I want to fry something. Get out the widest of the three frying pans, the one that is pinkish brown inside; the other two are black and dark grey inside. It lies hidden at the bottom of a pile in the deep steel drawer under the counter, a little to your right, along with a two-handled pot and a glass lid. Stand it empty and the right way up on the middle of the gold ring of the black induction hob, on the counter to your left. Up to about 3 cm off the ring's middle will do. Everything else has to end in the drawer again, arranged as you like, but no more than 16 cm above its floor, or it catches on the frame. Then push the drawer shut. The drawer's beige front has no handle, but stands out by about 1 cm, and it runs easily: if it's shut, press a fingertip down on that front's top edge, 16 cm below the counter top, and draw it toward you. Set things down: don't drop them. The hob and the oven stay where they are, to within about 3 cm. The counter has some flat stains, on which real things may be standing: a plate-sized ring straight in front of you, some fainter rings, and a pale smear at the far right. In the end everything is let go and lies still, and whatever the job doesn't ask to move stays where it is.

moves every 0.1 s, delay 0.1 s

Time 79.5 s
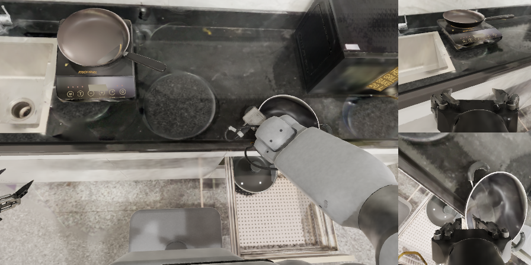C570 R576689310529592525570461560023e565548235 L390687282531560574593495465088e398646141

R502505501
R501504502
R501504502
R502505502e508503505
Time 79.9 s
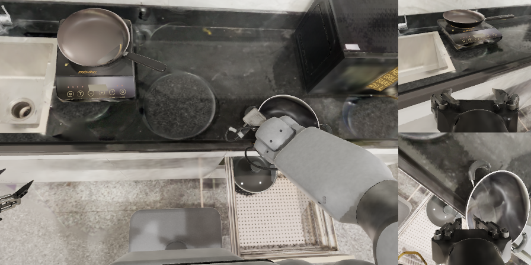C570 R576691310529592525570462560023e566548237 L390687282531560574593495465088e398646141

R502505503e508503505
R501504502
R500503503
R500504503
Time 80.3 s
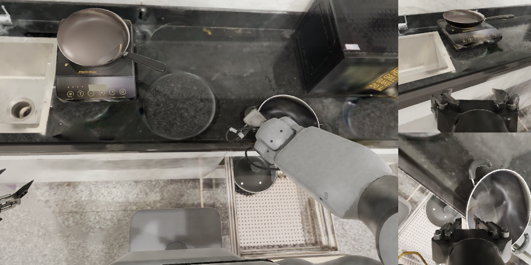C570 R577693310529592525570462560023e567549239 L390687282531560574593495465088e398646141

R501505503
R501504503
R502504503
R502504503
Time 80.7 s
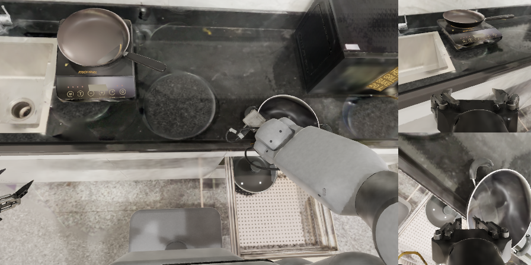C570 R577695311529592525570462560023e568550241 L390687282531560574593495465088e398646141

R502504503
R501504503
R501504503
R502504503
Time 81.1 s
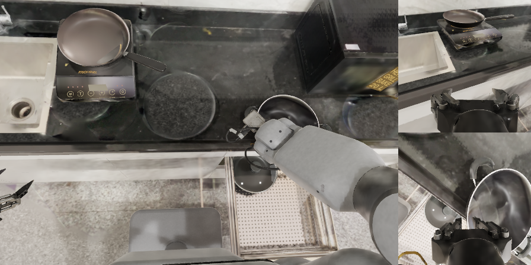C570 R578697311529592525570462560023e568551243 L390687282531560574593495465088e398646141

R502504503e507503505
R502504503e507503505
R501504503
R500504504
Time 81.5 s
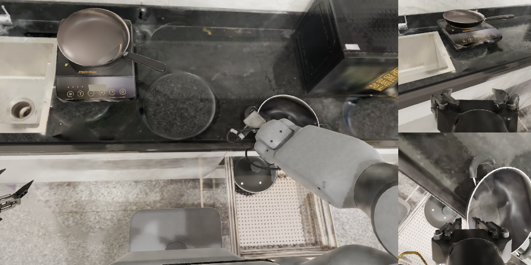C570 R579699311529592525570462560023e570552245 L390687282531560574593495465088e398646141

R501504504
R501504503
R501504503
R501504503
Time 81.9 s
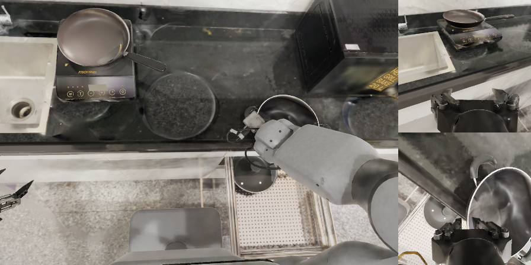C570 R579700312529592525570462560023e570553247 L390687282531560574593495465088e398646141

R501502502
R501500502
R501499502
R500499502
R500500502
hold
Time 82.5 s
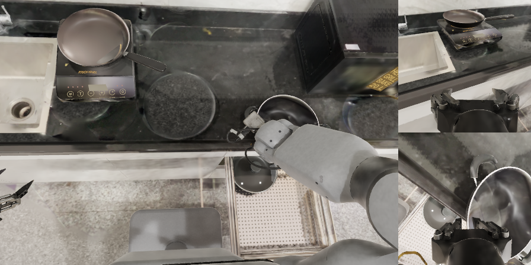C570 R579701312529592525570462560023e570553248 L390687282531560574593495465088e398646141

hold
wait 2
R500500500500500500477
R500500500500500500477
R500500500500500500486
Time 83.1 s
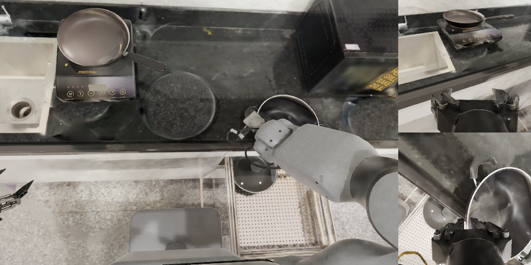C570 R579701313529592526570461560003e570553248 L390687282531560574593495465088e398646141

hold
hold
hold
hold
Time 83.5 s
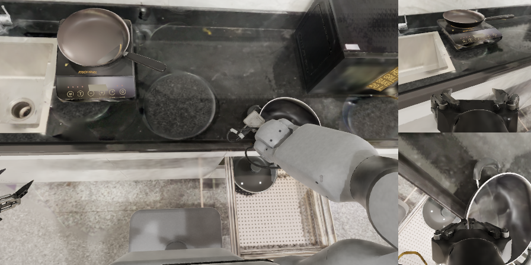C570 R579701313529592525570461560002e571552246 L390687282531560574593495465088e398646141

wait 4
R500489496499500501498
R500479492499500502498
R517470489501501501498
R532466488502502500498
R530475490501503499498e495490466
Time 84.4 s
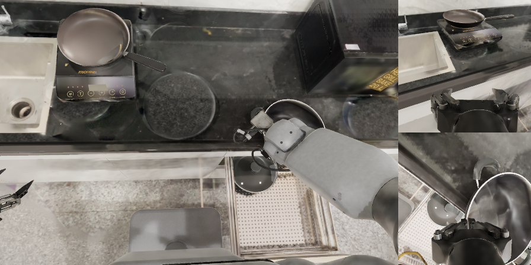C570 R584692306526594522572466560002e573550236 L390687282531560574593495465088e398646141

R519485497e485492483
R516489500502501498498
R516489499
R514489498
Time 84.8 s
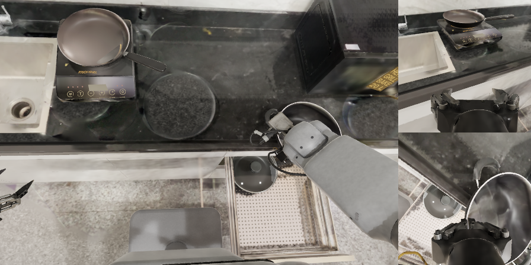C570 R590689304527594522574466558002e572547229 L390687282531560574593495465088e398646141

R515489498e493497488
R515489499501501499498e491496490
R512491501
R512490503502501498498
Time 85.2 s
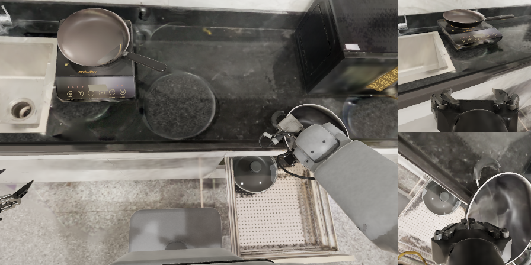C570 R594686301526594521574466558002e571547224 L390687282531560574593495465088e398646141

R514489502502501498498
R516488500502501498498
R516488500
R516488500
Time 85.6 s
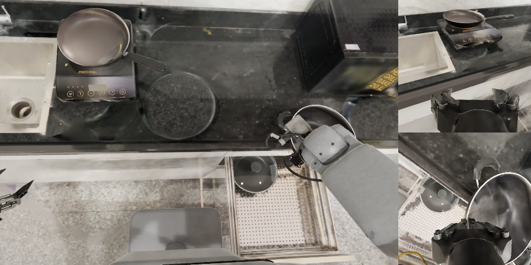C570 R598684299527594521575466557002e571546221 L390687282531560574593495465088e398646141

R516489500502501499498e495498490
R516488500502502499498e493498491
R512490502502501498498
R512489503502500498498
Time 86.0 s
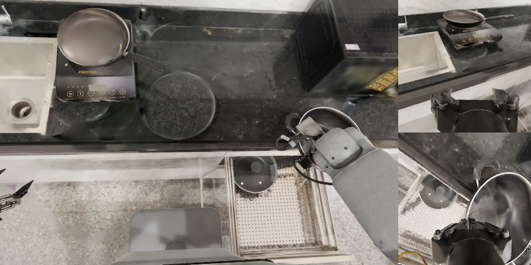C570 R602682297527594521576466555002e571546217 L390687282531560574593495465088e398646141

R514489501
R517487500502501498498
R517487501502502498498
R517487501502501498498
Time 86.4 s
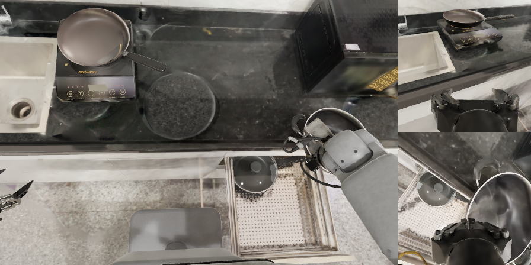C570 R606679295527594520576466555002e571546214 L390687282531560574593495465088e398646141

R517487500
R517487500502501498498
R512491503
R512490503
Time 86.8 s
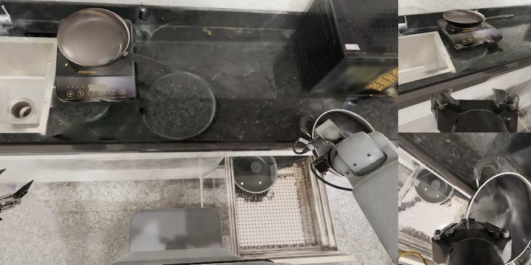C570 R610677293528594520577465554002e571546211 L390687282531560574593495465088e398646141

R515489501
R518487500502501498498
R517487500502502499498
R517487500
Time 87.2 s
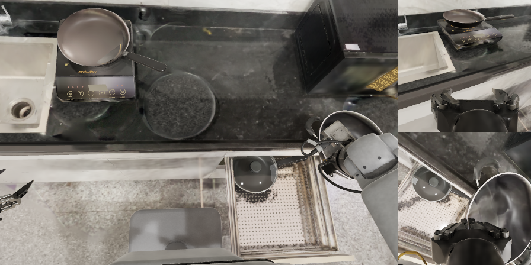C570 R615674291528594520578466553002e571546208 L390687282531560574593495465088e398646141

R517487500502501498498
R516488500502501498498
R513489502
R513489503502501498498
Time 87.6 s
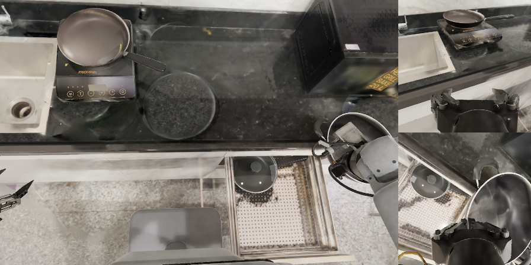C570 R618672289528594519579466552002e571546206 L390687282531560574593495465088e398646141

R512489502
R513489501
R512490502
R512490502502500498498
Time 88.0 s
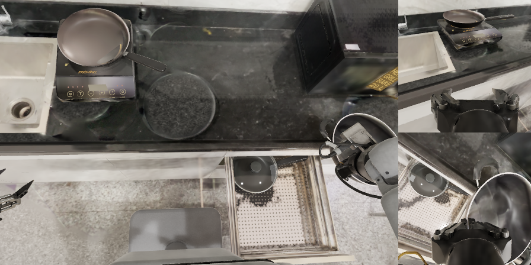C570 R621670288528594519579466551002e571546204 L390687282531560574593495465088e398646141

R511490502
R511491502
R510491503501501498498
R510491503
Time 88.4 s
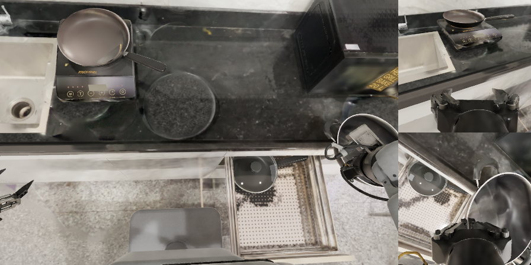C570 R623669287528594520579466551002e571546203 L390687282531560574593495465088e398646141

R510491503502500497498
R511491502502500497498
R510492502
R509492502
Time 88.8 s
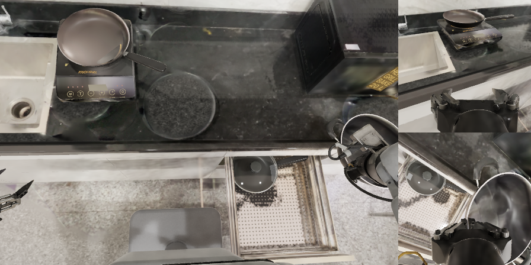C570 R625668286529594520579465550002e571546203 L390687282531560574593495465088e398646141

R510491503
R510491503
R510491502
R510491502501501498498
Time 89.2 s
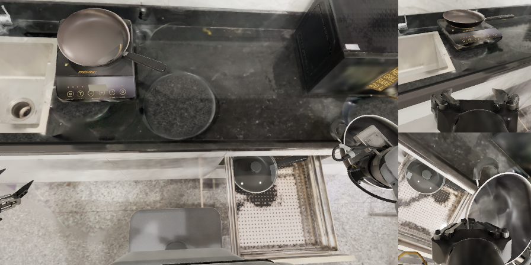C570 R626668286529594519579465550002e571547202 L390687282531560574593495465088e398646141

R509492503
R507493504e503501495
R506494504e503501495
R505493505
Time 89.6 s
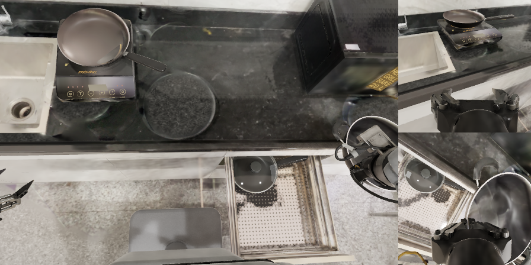C570 R628667285529594519580465549002e572547201 L390687282531560574593495465088e398646141

R505493505
R505493505
R504495504
R503497502
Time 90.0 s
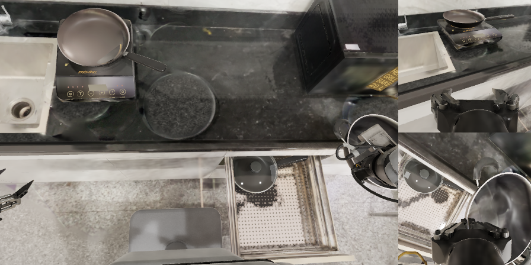C570 R628666286530593520579464549002e572547201 L390687282531560574593495465088e398646141

R502498501
hold
hold
hold
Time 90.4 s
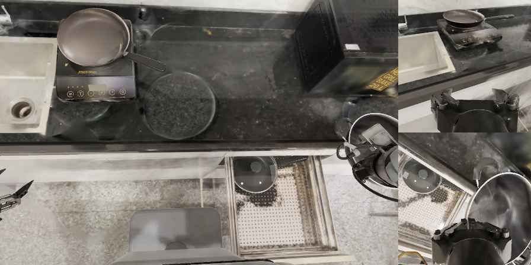C570 R629665286531593520579463549002e572547201 L390687282531560574593495465088e398646141

hold
R499506498
R497511496
R494516493
R493517492
R495513494
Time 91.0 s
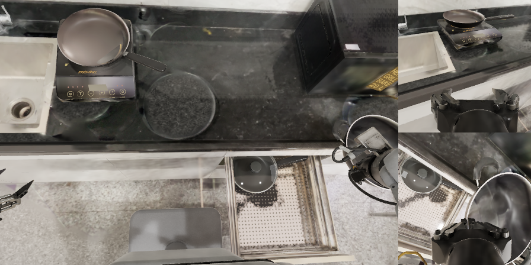C570 R628669285532593521579462549002e573547201 L390687282531560574593495465088e398646141

R495514494
R495515494
R493517493
R493518493e501499509
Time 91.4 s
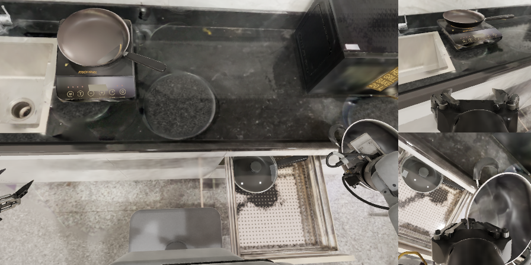C570 R627673284532593521579462549002e574547201 L390687282531560574593495465088e398646141

R494518493499501501498e501499510
R494517491
R494516492
R494515493
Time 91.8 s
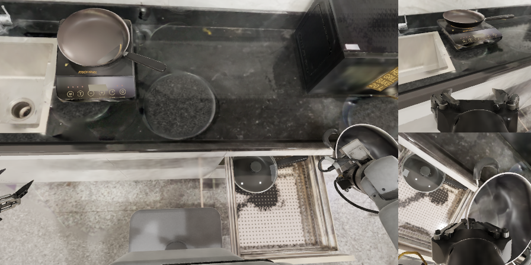C570 R626679282532593520579462548002e576547204 L390687282531560574593495465088e398646141

R494515493
R494516493
R493517492498501502498e503500511
R493517492e502500513
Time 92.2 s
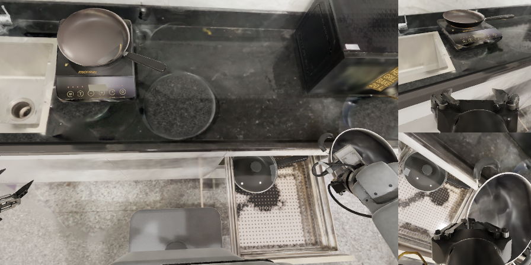C570 R624684280531593520579463548002e578548206 L390687282531560574593495465088e398646141

R495517493
R494517492
R493517491
R494514493
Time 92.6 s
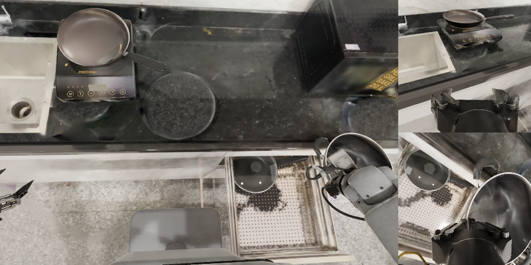C570 R623689279531593519579463548002e579548209 L390687282531560574593495465088e398646141

R494515493
R494516493e503501513
R492517491e503501514
R493516490
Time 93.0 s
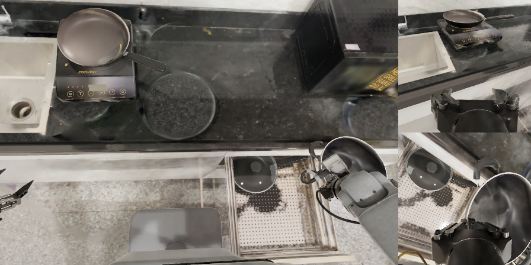C570 R622695277531593519579463548002e582549213 L390687282531560574593495465088e398646141

R494517491
R493518491
R493517491498501501498
R493514492e504502514
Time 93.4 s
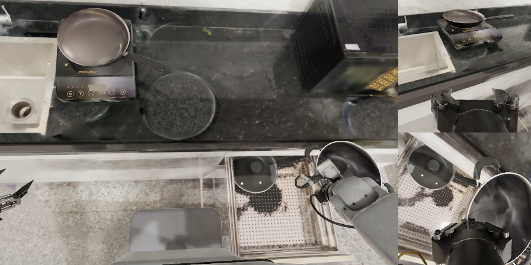C570 R621700275532593519580463548002e584550216 L390687282531560574593495465088e398646141

R493514493
R494515493
R493517492
R493517491
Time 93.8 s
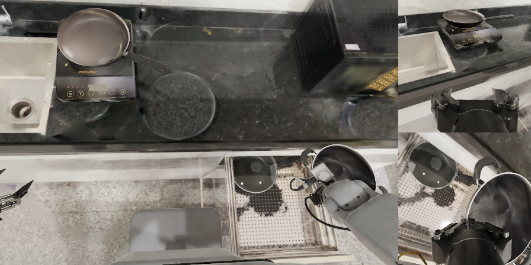C570 R620704273532593518580463548002e587551221 L390687282531560574593495465088e398646141

R492516491
R492516490
R493517491499501501498
R493514492
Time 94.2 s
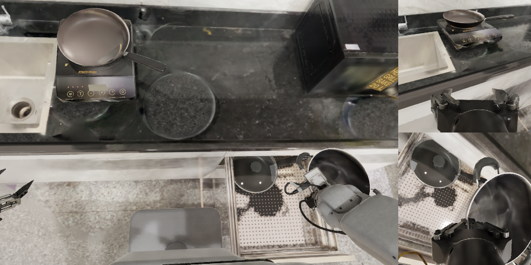C570 R618711271532593518580463548002e592554226 L390687282531560574593495465088e398646141

R493514492
R493515492
R492517490498501502498
R492516491
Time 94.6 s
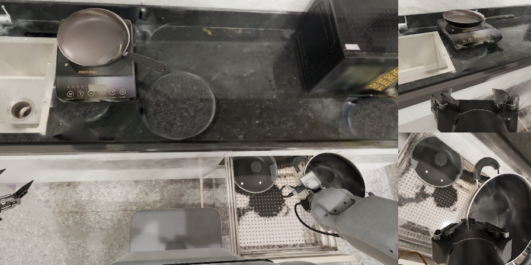C570 R617715270532593518580464548002e596557229 L390687282531560574593495465088e398646141

R493516492
R493515492
R492516491
R492513492
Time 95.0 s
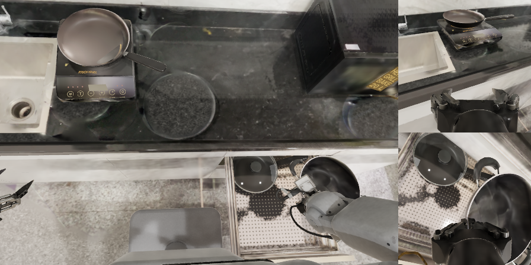C570 R616721267532593517580464547002e602562234 L390687282531560574593495465088e398646141

R493513492
R493515492
R492516491
R492516491
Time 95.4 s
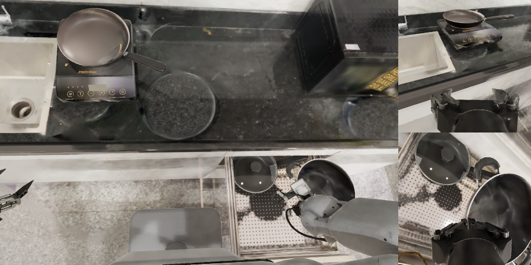C570 R615725266532593517580464547002e606566237 L390687282531560574593495465088e398646141

R492515491499501501498
R492516491
R492516491
R493513492
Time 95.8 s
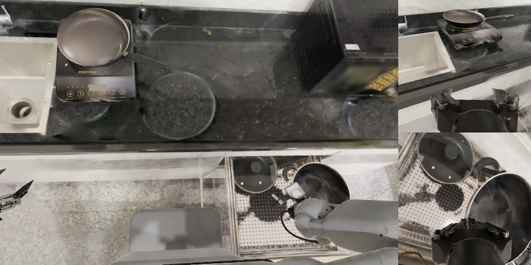C570 R613731264532593517581464547002e611572241 L390687282531560574593495465088e398646141

R494512493
R494513493499501501498
R493515492
R493515491
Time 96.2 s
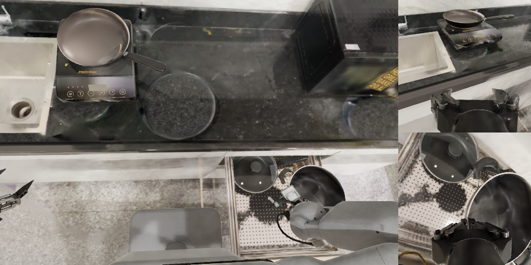C570 R612736262532594516581465547002e617580243 L390687282531560574593495465088e398646141

R494515491
R494515491
R494515492
R494513492e507516506
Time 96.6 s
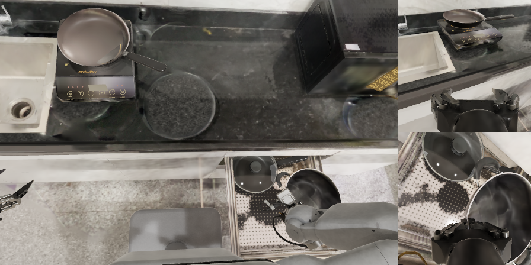C570 R611741260532594516581465546002e621586245 L390687282531560574593495465088e398646141

R494513492498501501498e507516506
R494514492
R493515491
R493514491
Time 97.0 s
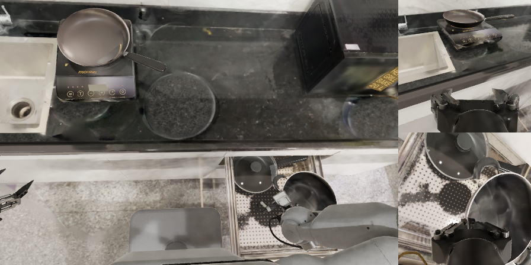C570 R609746258532594515581465546002e625594246 L390687282531560574593495465088e398646141

R493514491
R494515491
R494515491
R494512492
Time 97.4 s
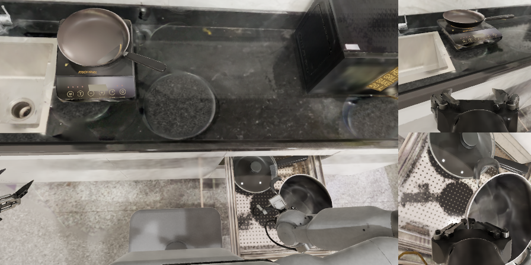C570 R608753256532594515581465546002e629603245 L390687282531560574593495465088e398646141

R494512492
R494513492
R494515491
R494515491
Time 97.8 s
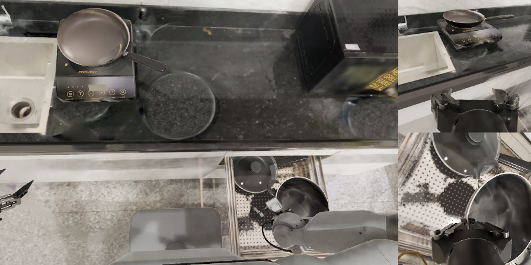C570 R607758254532594515581465547002e633611242 L390687282531560574593495465088e398646141

R494514491
R493514491e505520497
R493514491498501501498e503519500
R494512492
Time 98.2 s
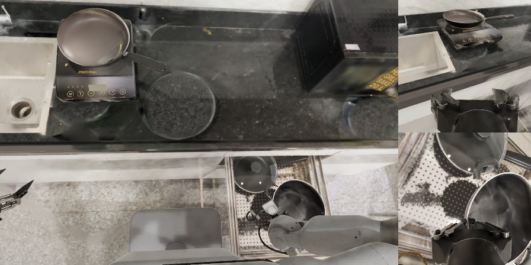C570 R605762253531594514581465547002e635618240 L390687282531560574593495465088e398646141

R496512491499500500498
R497513491
R497514489500500500498e498515510
R498514489501499500498e496514514
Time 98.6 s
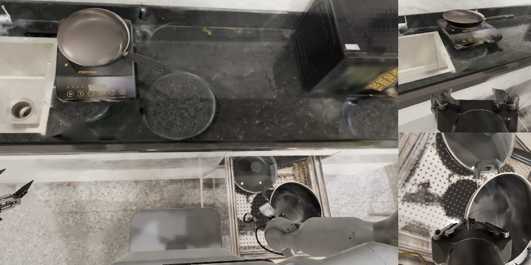C570 R605767251532594515581465547002e636625240 L390687282531560574593495465088e398646141

R498514490
R498514488500499500498
R498513490
R498511490
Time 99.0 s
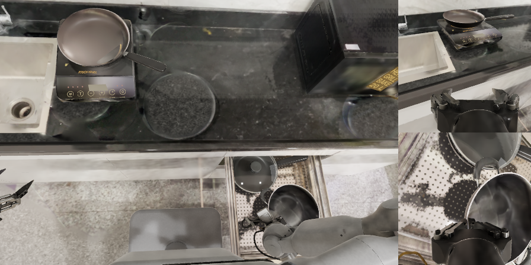C570 R605773249532593517580464548002e634630246 L390687282531560574593495465088e398646141

R499510491500500500498
R499510492e491511518
R498510492e490510520
R499508492499499499498
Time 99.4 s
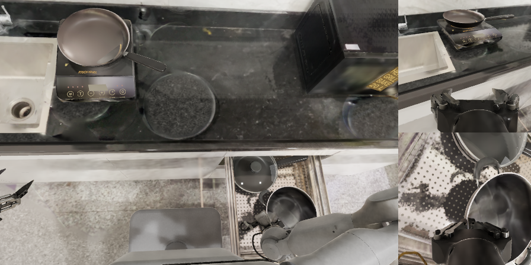C570 R604777248532593519579463548002e632635251 L390687282531560574593495465088e398646141

R500507491
R499507492
R500506493
R500505493e490506516
